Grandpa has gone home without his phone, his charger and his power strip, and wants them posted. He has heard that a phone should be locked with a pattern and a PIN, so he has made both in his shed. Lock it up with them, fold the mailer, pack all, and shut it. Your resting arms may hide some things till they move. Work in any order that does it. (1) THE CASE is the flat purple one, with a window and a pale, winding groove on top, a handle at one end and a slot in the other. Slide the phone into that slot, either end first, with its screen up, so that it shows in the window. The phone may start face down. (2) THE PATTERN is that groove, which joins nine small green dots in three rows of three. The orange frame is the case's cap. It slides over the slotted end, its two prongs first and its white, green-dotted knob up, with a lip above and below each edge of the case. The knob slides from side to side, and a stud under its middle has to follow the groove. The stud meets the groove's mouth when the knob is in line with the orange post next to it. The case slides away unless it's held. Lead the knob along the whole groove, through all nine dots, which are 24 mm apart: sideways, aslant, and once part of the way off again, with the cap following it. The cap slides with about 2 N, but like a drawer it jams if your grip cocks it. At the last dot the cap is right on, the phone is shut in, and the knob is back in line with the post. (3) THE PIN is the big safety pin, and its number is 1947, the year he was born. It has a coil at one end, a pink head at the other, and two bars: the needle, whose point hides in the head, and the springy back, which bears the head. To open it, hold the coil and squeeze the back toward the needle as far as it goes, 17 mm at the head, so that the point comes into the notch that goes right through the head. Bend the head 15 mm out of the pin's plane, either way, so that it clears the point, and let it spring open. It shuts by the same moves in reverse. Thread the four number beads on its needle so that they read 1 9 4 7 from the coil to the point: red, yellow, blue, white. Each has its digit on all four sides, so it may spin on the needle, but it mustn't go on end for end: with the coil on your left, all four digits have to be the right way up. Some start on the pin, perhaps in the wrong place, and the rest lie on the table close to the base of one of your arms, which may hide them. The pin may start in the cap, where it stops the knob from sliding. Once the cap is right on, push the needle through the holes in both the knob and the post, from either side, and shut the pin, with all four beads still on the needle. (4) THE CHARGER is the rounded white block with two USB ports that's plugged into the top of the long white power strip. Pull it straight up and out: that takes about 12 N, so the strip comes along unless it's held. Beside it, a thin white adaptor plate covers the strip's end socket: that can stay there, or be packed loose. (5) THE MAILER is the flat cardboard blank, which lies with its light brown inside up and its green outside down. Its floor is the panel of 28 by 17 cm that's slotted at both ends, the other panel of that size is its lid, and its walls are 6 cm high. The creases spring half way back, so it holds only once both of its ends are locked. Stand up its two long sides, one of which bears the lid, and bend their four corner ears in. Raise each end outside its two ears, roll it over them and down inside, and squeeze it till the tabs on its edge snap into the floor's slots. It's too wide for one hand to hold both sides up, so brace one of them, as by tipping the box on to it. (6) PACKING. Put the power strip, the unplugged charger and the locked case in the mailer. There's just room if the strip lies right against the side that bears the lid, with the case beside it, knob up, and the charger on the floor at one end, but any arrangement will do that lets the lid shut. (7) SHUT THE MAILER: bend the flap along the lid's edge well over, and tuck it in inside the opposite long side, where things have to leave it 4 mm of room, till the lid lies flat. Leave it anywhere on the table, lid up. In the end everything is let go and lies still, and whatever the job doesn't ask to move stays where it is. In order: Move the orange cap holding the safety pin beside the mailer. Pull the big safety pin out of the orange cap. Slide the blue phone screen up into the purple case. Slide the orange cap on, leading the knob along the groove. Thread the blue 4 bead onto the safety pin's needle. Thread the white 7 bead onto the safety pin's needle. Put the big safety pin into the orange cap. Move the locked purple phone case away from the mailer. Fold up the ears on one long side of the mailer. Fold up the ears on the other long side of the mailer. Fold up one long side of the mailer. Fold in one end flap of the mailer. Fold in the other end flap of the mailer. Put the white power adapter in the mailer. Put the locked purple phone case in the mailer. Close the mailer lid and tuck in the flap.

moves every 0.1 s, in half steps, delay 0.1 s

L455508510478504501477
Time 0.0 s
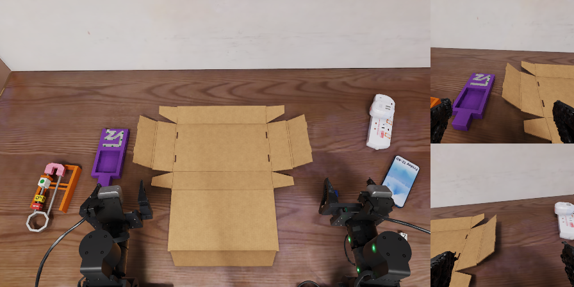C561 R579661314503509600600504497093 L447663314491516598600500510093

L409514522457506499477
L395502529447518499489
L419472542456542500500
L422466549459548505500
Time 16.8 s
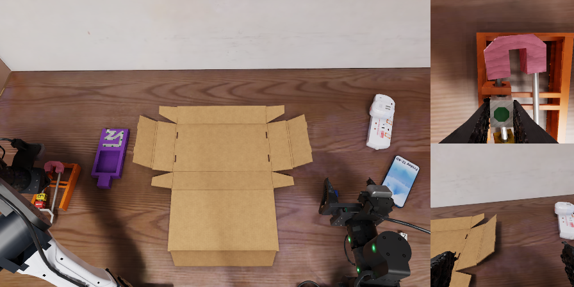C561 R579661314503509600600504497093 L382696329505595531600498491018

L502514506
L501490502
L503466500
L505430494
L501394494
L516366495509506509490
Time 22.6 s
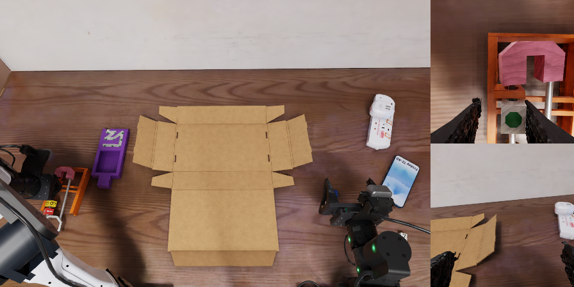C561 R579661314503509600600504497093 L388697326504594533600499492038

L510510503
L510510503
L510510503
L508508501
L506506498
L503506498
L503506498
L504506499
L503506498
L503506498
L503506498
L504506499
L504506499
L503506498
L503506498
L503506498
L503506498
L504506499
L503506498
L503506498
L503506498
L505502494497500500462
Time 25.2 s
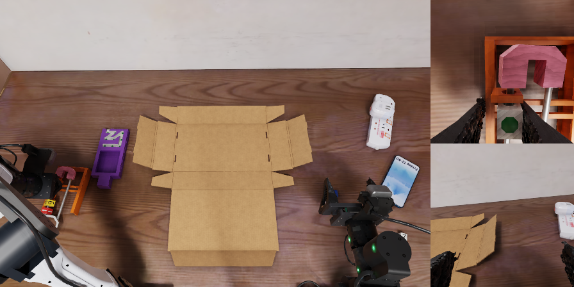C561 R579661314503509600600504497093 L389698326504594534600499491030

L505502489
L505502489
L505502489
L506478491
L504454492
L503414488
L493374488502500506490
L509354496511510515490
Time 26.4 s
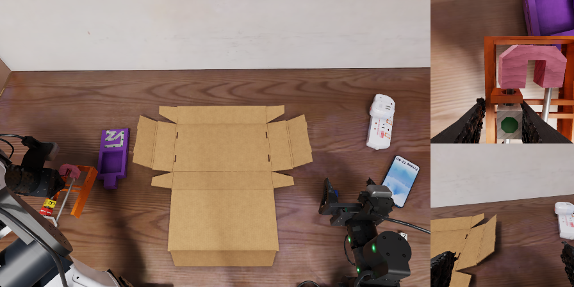C561 R579661314503509600600504497093 L402679322511595528598494481030

L553464501510522507490
L554466500509522506490
L563462501510524507490
L583460502512530506490
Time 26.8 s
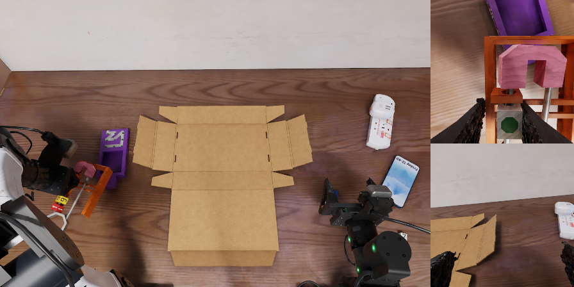C561 R579661314503509600600504497093 L413679322514596526595494469030

L557460500512522506490
L556462502511520505490
L566466502511522505490
L583466502511528505490
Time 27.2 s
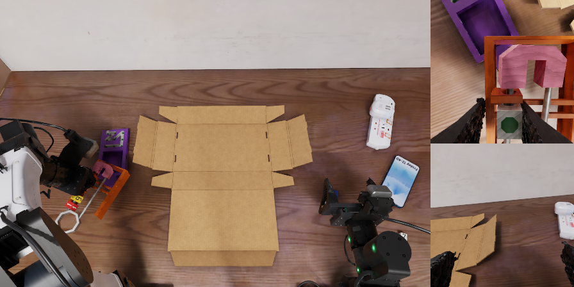C561 R579661314503509600600504497093 L425678322517596524590495456030

L556464499512518503490
L554466500511516502490
L566468499510520503490
L584468500508524501490
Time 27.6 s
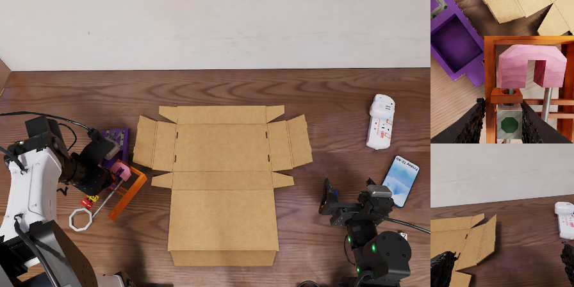C561 R579661314503509600600504497093 L437678322520595522583495444030

L556468499511516502490
L553470498511514502490
L562472497508516501490
L579470499510522500490
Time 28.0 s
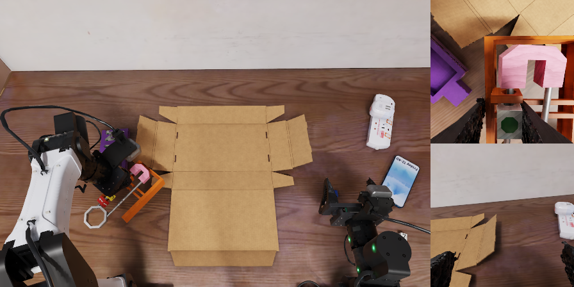C561 R579661314503509600600504497093 L449677321523595519575495434030

L552470500511514502490
L552472500511514502490
L560474501511516502490
L576474499510522500490
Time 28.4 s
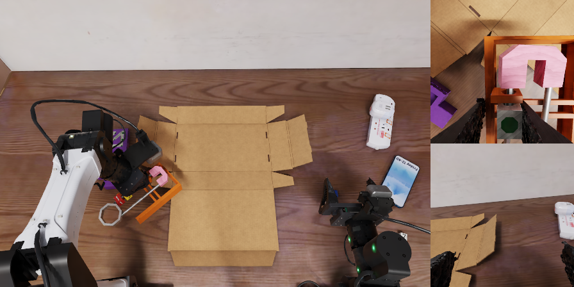C561 R579661314503509600600504497093 L460677320526595515565494424030

L551474502512514499490
L550476503513514501490
L561476505513518501490
L577478501512524499490
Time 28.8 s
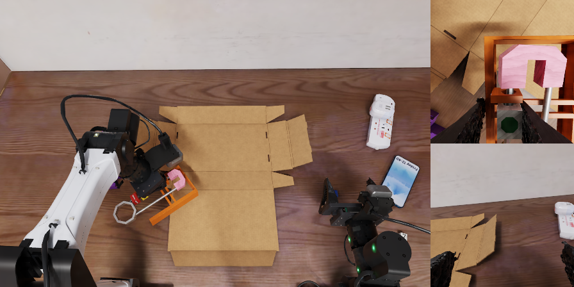C561 R579661314503509600600504497093 L472677319527595512555495417030

L552478504510514497490
L550480508509514499490
L561482510509518499490
L581480510510524497490
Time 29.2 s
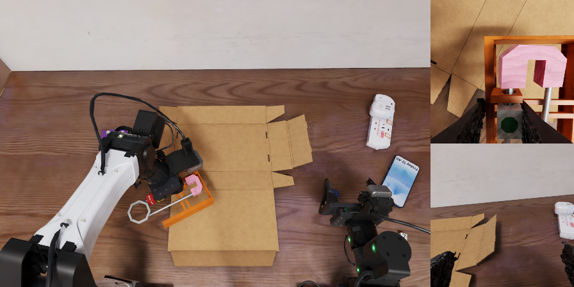C561 R579661314503509600600504497093 L482679316528596507543494410030

L559472519514514495490
L560466525516514495490
L569466524515518494490
L587470521515524494490
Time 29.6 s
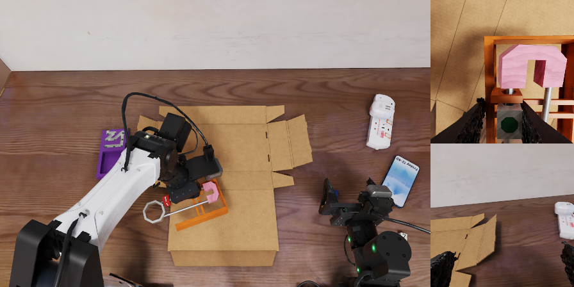C561 R579661314503509600600504497093 L493680314529596503531494405030

L580490521512520493490
L571506523512514493490
L549504523512506493490
L533508521511502495490
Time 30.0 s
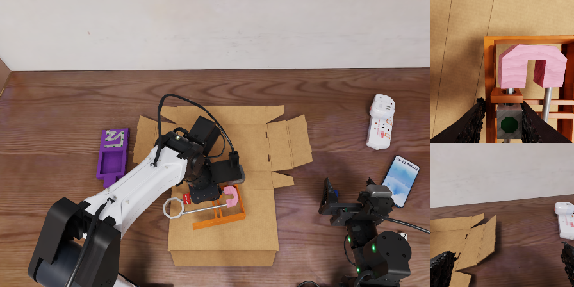C561 R579661314503509600600504497093 L505685315530595501520495402030

L517514517509498496490
L513524511506496498490
L506518505
L506510508506496498490
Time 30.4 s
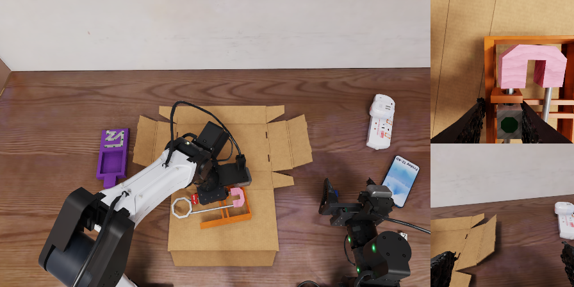C561 R579661314503509600600504497093 L508691315530595502519496402030

L504504512508498497490
L504504512505498496490
L503502510505498496490
L504494512505498496490
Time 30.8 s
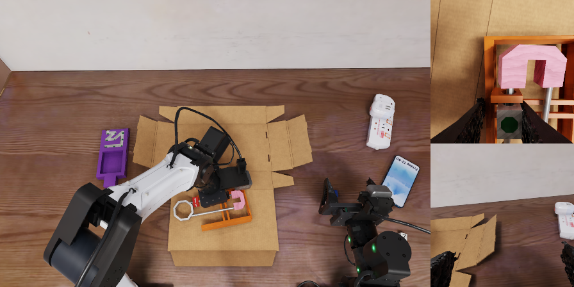C561 R579661314503509600600504497093 L508695315531595503520496402030

L503494510505498496490
L503498510505498496490
L501502509505498496490
L501500509
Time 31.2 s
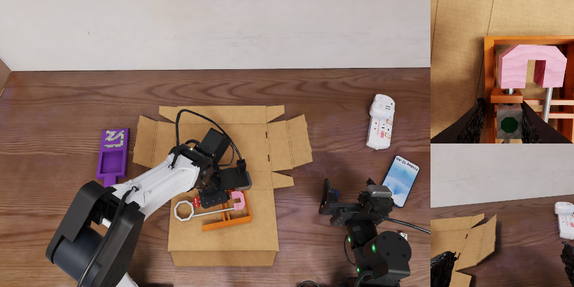C561 R579661314503509600600504497093 L508696316531595503520497402030

L501494509
L501490509
L501488509
L501488509
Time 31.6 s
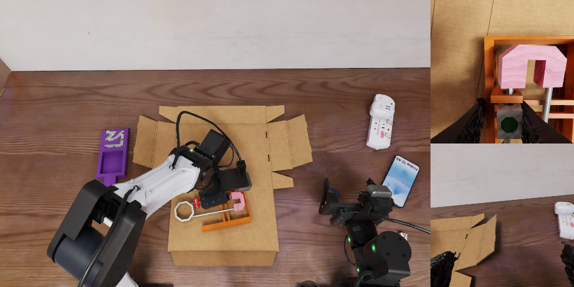C561 R579661314503509600600504497093 L508697316531595503520497402030

L501488509
L501488509
L501488509
L501490509
L501490509
L500490507
L500490507
L500490507
L500490507
L500490507
L502490506
L502490506
L502490503
L502490503
L502490503
L502490503
L502490503
L501490504
L502492503
L502494503
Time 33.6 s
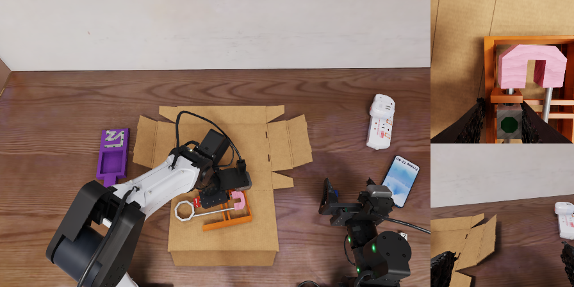C561 R579661314503509600600504497093 L508696316532595504520498402030

L501496502
L501496502
R500500500500500500479 L501502502500500500521
R500500500500500500479 L500508500500500500521
R500500500500500500490 L500508500500500500518
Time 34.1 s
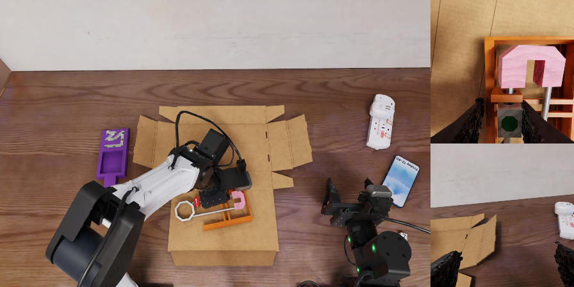C561 R579661314503510600600504497073 L509696317532595505520499402049

L498508497
R472502503492472489500 L494486492
R445502503482444476500 L491462491
R416496504478418466500 L477444489499500496500
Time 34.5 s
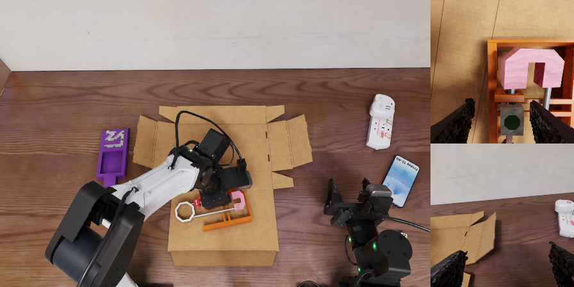C561 R579665315498518598600502502073 L507695315531595503520497402050

R392476502483400463500 L473432497507500485500
R383472499489392461500 L452440488510500476500
R383476496491390460500 L434460467506504471500
R388482495493392460500 L422488451502508469500
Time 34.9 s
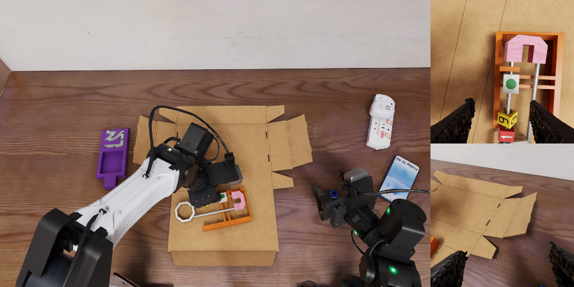C561 R565667316458540581588495548073 L499684314540591511525501403050

R389484497499392461500 L423498449501512464500
R388494500502394462500 L428508449505514462500
R389504504505396462500 L434514447506516461500
R389514507504400465500 L467510458504518472500
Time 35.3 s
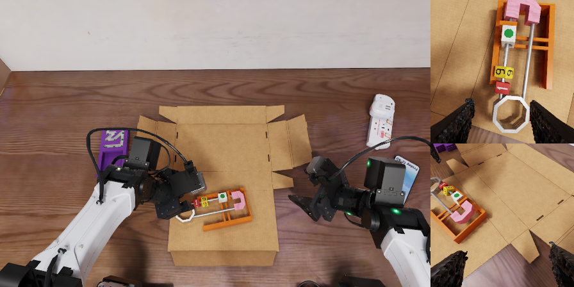C561 R546670314431560540548497588073 L483684309554583515529499404050

R393520509502402466500 L497504472503520480500
R397526511498406467500 L513498483503518488500
R398532513499406468500 L511500485499512491500
R432520515507434480500 L507504485497508492500
